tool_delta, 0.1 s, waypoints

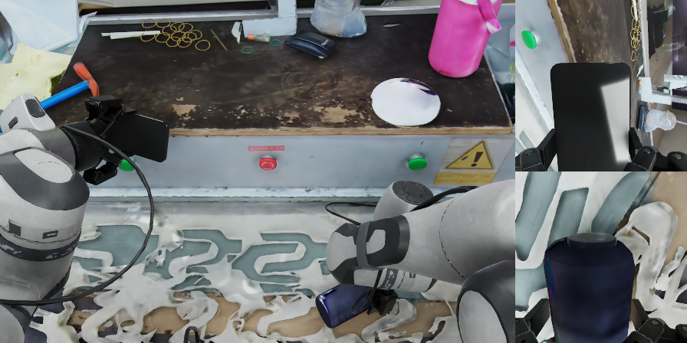R 147 990 414, -17 98 -10, 45 -1 -89, 88. L -274 590 562, 34 57 75, 23 -82 52, 74. Camera 1031, -6 79 61, 100 8 0

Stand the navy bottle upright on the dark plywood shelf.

R501502500501501500501 L501500500501501500460
